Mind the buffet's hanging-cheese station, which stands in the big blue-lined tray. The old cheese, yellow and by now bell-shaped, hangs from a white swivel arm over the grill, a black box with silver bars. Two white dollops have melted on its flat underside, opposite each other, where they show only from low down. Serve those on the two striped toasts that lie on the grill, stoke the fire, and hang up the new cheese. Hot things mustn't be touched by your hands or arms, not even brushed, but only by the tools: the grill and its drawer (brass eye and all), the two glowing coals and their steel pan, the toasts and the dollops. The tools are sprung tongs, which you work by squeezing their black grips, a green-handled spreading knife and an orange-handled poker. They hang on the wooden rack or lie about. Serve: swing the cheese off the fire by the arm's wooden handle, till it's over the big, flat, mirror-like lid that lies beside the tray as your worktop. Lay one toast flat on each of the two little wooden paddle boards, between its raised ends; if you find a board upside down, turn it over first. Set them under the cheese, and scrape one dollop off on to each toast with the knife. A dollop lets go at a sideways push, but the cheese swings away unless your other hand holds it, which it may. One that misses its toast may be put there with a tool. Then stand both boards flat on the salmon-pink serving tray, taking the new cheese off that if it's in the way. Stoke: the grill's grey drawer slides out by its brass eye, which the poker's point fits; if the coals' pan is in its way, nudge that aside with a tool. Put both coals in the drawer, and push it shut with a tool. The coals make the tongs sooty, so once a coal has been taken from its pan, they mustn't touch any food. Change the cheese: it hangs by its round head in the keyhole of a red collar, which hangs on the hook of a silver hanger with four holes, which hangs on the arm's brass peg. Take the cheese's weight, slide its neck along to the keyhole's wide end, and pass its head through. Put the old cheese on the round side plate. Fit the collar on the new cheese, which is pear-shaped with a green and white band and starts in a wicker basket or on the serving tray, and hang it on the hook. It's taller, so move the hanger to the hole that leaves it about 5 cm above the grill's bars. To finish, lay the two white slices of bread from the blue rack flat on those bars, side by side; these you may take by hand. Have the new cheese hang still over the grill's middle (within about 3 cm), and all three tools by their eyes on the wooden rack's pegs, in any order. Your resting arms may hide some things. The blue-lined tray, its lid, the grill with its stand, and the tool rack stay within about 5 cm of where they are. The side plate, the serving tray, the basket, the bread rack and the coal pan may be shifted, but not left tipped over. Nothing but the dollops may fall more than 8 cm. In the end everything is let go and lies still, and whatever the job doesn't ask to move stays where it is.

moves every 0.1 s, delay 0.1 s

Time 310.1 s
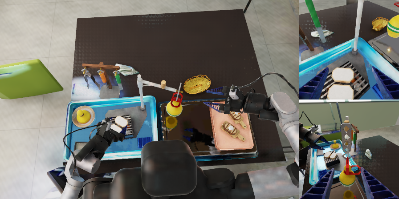C567 R558735350407524527527499596055e625692269 L458782338542547578589497454087e406761227

L520467512495498503494
L520468511495498503493
L520468511495498503500
L519468511496497504500
L520469510496497504500
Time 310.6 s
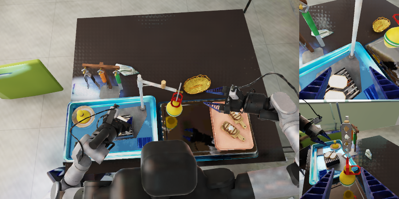C567 R558735350407524527527499596055e625692269 L467767344535559573591496459078e408762258

L521469510496498504500
L521470510495498503500e504460566
L521470510495498503500e504452559
L518471511496498505500
L520472510496498503500
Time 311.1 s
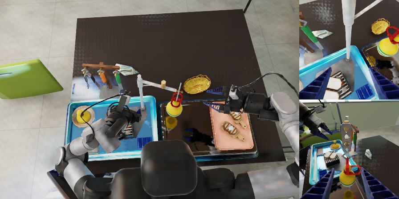C567 R558735350407524527527499596055e625692269 L477753349528568568593498464078e412745290

L521472508496498502500e510447535
L520472508496498503500e508443529
L520472509496498503500
L521473509496498503500
L521473508497498502500e520456515
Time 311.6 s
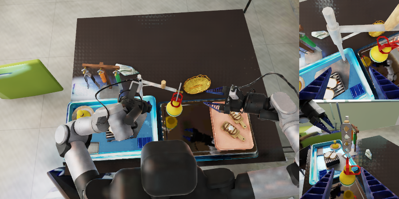C567 R558735350407524527527499596055e625692269 L489739352523574563595498468078e422722306

L521473507497498502495e520458511
L522474507497499502495
L523474506497499502491
L522475506497498502493e524462503
L522474506497498501490e524460499
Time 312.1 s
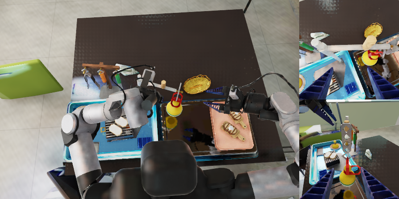C567 R558735350407524527527499596055e625692269 L501726355519579559595499470068e435703311

L522473507497498501493
L521475506497498502491
L520478505497498502494
L511488503e511478494
L503496501e498487495
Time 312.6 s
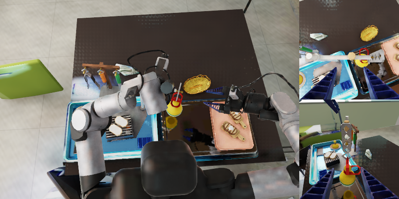C567 R558735350407524527527499596055e625692269 L511715357516582555596500472056e446690310

L497499502
hold
hold
L502510506500500500495
L504520511500500500495
L504528513500500500491
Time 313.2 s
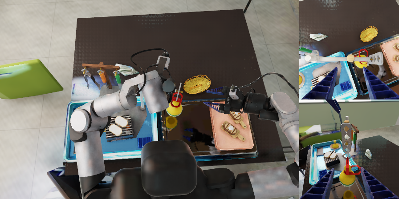C567 R558735350407524527527499596055e625692269 L511718360516582556596500473052e446688309

L505529514500500500494e495502500
L505528514499500500492e496498499
L501524516500499501495
L501514508500500501487
L500506501500500500487
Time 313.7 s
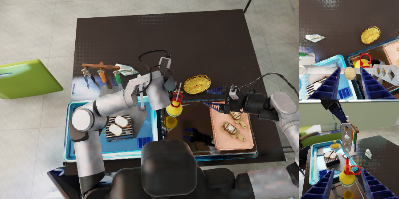C567 R558735350407524527527499596055e625692269 L513730367516582555596500473037e445691310

L500500500500500500487
L500500501500500500487
L500500501500500500487
L500501500500500500488
L500501500500500500489
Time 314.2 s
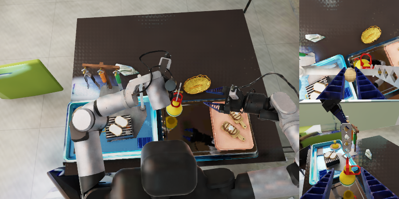C567 R558735350407524527527499596055e625692269 L513730367516582556596500473021e445691310

L500500500500500500494
L500500500500500500494
L500500498500501500494
L499501497500502500504
L499501494500503500500
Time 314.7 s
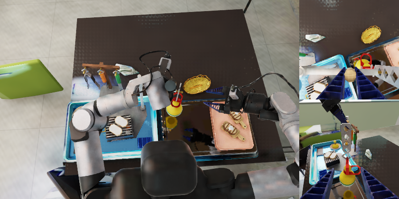C567 R558735350407524527527499596055e625692269 L513730366516581556596500472021e444691310

L498500492499504500500e490493497
L497500490499505500500e487492496
L496500489500506500500
L495501487500507500500
L494501486500508500500
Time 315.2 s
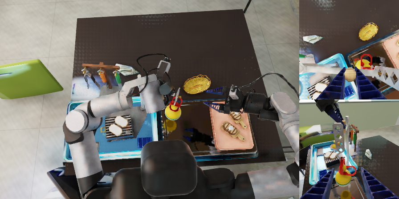C567 R558735350407524527527499596055e625692269 L512730362522581554593500463020e438690309

L492501485500508500500
L491501485499508500500
L490501485499509500500
L489501486500509500500
L488501487500509500500
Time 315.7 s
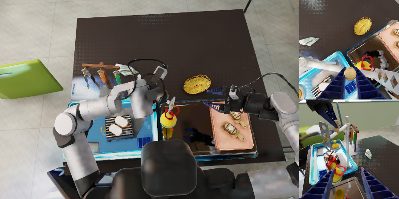C567 R558735350407524527527499596055e625692269 L507730355530581550586500448020e429692307

L488501487499509500500
L486501488499508500500
L486501489500508500500e479501490
L485501490500508500500
L484501491499508501500
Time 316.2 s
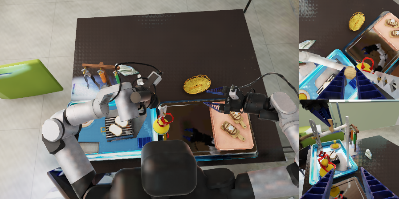C567 R558735350407524527527499596055e625692269 L501730349538581544576500435021e418693303

L484501492499508501500
L483501493500508500500
L482501495500508500500
L482501496499508500500
L482501497499508500500
